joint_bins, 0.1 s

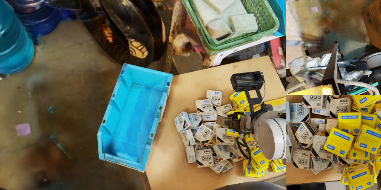R joints 54 -33 -76 -131 54 43 -5, 369 -290 172, 46 -3 -89, -12 -99 -3, 121. L joints 117 15 -147 -106 -14 11 -72, 461 341 474, 54 -14 -83, -29 -96 -3, 121. Camera 186 27 1016, 34 -9 -94, -26 -96 0

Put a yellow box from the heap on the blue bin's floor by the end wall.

125 121 130 132 147 127 123 255 128 128 128 128 128 128 128 255
